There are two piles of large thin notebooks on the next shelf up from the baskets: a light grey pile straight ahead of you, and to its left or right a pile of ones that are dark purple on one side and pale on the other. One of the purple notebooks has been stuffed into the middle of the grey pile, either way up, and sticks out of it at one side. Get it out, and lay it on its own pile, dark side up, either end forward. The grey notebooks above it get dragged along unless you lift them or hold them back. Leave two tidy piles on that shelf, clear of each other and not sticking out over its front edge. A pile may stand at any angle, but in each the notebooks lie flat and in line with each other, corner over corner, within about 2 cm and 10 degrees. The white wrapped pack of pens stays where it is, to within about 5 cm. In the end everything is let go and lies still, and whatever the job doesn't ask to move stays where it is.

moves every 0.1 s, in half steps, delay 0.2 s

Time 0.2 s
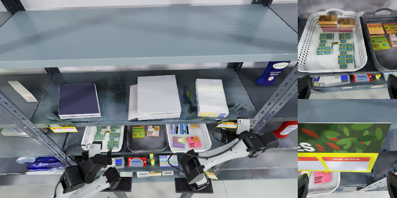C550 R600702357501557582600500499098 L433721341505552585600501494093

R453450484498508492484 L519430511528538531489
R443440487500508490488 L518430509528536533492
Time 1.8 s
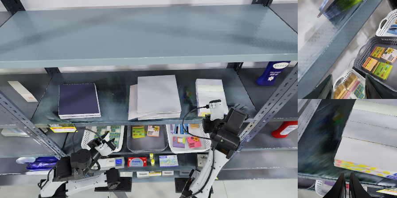C550 R560670360488554583598494518002 L451690346549515586558568455037

R456460542502500510500 L537452520538498540500
R456464544504500510500 L541458520536492544500
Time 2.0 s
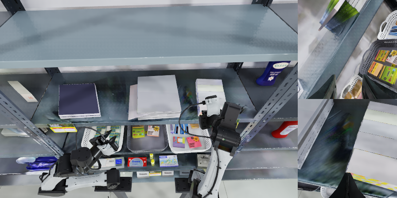C550 R555667364482553583597496524000 L455686347553511584550577459031

R456468546504502508500 L547470522534486548500
R454470544504502506500 L555478521533484550500
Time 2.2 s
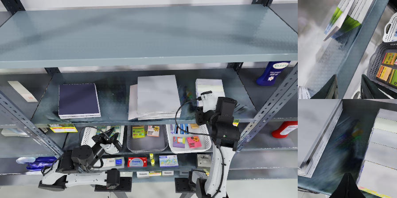C550 R549665368477553582596498528000 L458682348551507586544583467031

R452472544506504506500 L553480519531480551500
R456476540506506504500 L547482516529480551500
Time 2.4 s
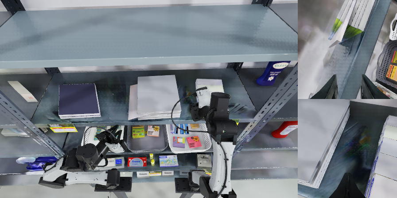C550 R544664371473553580595499532000 L464680350549505587536590475031

R473482527504508504500 L531488513522482539500
R483476521508508504500 L524490507520484535500
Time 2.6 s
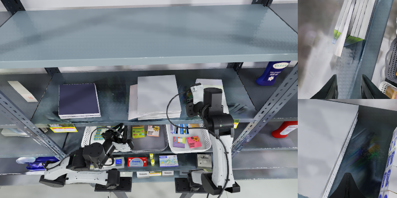C550 R538664376471554579594500534000 L468678351544504590526595483031

R485474517508508504500 L522488505518484531500
R481476515508506504500 L526488503516486531500
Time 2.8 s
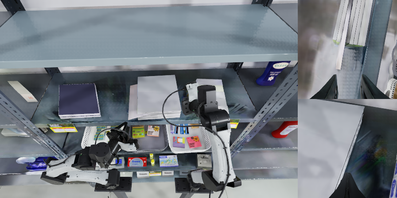C550 R536664378471554579594500534000 L471677351541503591519598489031

R487480515506506502500 L520494503511486527500
R494482510506506502500 L516494501509488520500
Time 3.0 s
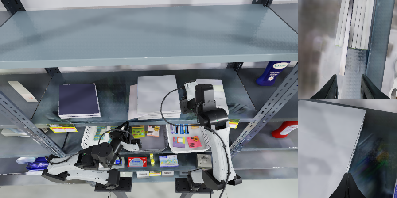C550 R534663379471553579594500534000 L473676351538501592512599493031

R498480506508506502500 L512492501507490514500
R496480504508504504500 L512492501507492512500
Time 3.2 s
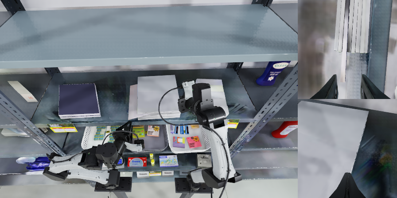C550 R533663380471554579594500534000 L475676352536501593507600496031

R496480504508504504500 L514492499504494510500
R496484504506502504500 L516494499504494510500
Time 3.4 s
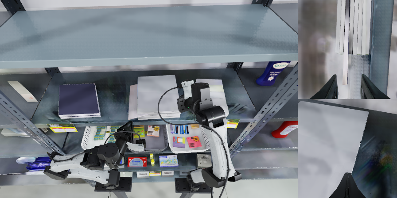C550 R532663380471553580594499534000 L476675352534501594504600498031

R494484504506502502500 L518492499504494510500
R496486504504502502500 L510494500502494506500
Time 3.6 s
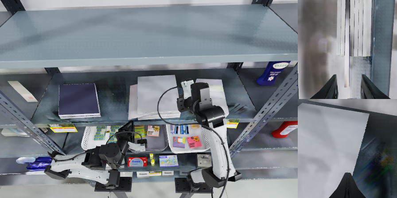C550 R532663380471552580594500534000 L477675352533501594502600499031

R498486504504504502500 L504496498502496504500
R502482502506504504500 L500494498
